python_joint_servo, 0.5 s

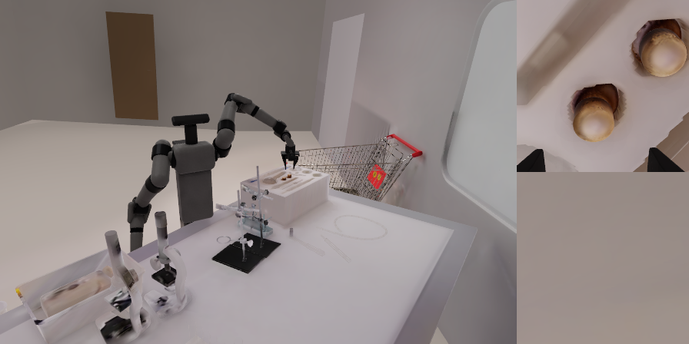R joints 41 32 8 -81 -11 3 -1, 213 -396 -319, 53 -22 -82, 27 -87 41, 89. L joints -54 149 -78 -114 29 8 -59, 57 558 229, 0 0 -100, -44 -90 0, 42. Torso joints 625. Base. Camera 1619 -441 874, -84 43 -34, 45 89 0
right.servo_j([0.714, 0.560, 0.143, -1.419, -0.187, 0.051, -0.011])
right.gripper.move(0.089)
left.servo_j([-0.948, 2.594, -1.361, -1.990, 0.512, 0.134, -1.023])
left.gripper.move(0.042)
torso.move(0.625)
base.move(0.000, 0.000, 0.000)

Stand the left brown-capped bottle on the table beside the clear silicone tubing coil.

left.servo_j([-0.945, 2.570, -1.380, -1.961, 0.504, 0.114, -1.007])
